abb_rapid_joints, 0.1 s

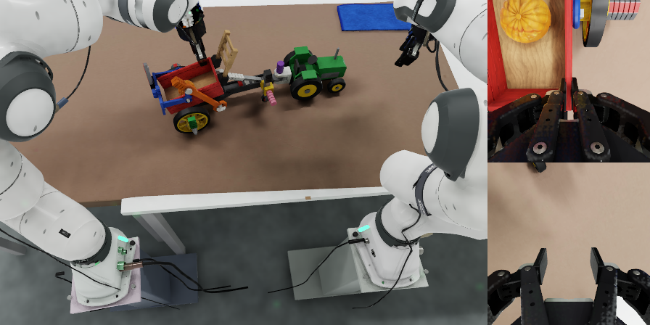R joints -40 -27 26 -144 22 128 -90, 448 -486 183, 17 5 -98, 89 -44 13, 53. L joints -40 3 1 -118 -6 127 -133, 487 99 153, 3 -13 -99, 97 25 -1, 8. Camera -235 17 914, 44 -3 -90, -6 -100 0
T_ROB_R: MoveAbsJ [-39.8,-27.1,26.4,-144.0,22.0,127.7,-89.5], vmax, fine, tool0;
T_ROB_R: g_MoveTo 53.5;
T_ROB_L: MoveAbsJ [-39.6,3.1,1.2,-117.9,-6.1,126.8,-133.5], vmax, fine, tool0;
T_ROB_L: g_MoveTo 8.0;

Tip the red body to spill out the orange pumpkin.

T_ROB_R: g_MoveTo 54.1;
T_ROB_L: MoveAbsJ [-38.0,-5.0,3.3,-127.2,-15.3,133.2,-123.0], vmax, fine, tool0;
T_ROB_L: g_MoveTo 0.4;
